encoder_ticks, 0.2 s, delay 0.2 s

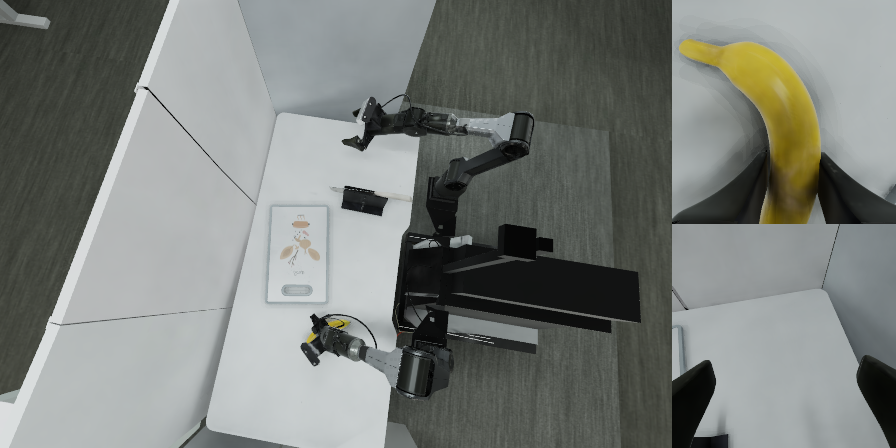R joints -7 73 -48 -6 15 6, 374 -361 252, 80 -13 -59, -16 -99 0, 98. L joints -3 110 -55 5 26 -55, 361 290 21, 22 3 -97, 71 -69 14, 34. Camera 331 164 1142, 4 -23 -97, -98 -17 0
1973,2881,1499,1976,2224,2120,98,2012,3295,1423,2109,2346,1423,34

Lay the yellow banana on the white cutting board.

1967,2874,1494,1994,2224,2103,99,2012,3295,1423,2109,2346,1424,0
